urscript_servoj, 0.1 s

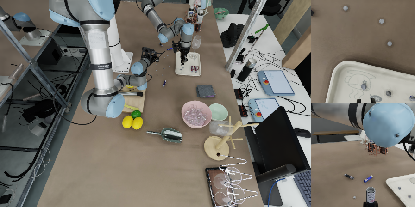R joints 19 -78 93 8 88 14, 348 -100 174, 34 88 -35, 93 -36 0, 12. L joints -36 -162 -49 -100 -114 -255, 577 -65 86, 0 0 -100, -20 98 0, 17. Camera 417 -1132 1011, -3 57 -82, 100 6 0
servoj([0.3305, -1.3565, 1.6146, 0.1364, 1.5446, 0.2416]) # right
rq_move(221) # right
servoj([-0.6340, -2.8287, -0.8529, -1.7509, -1.9958, -4.4506]) # left
rq_move(205) # left

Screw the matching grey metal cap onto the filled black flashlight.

rq_move(254) # right
servoj([-0.6220, -2.8359, -0.8015, -1.7982, -1.9882, -4.4572]) # left
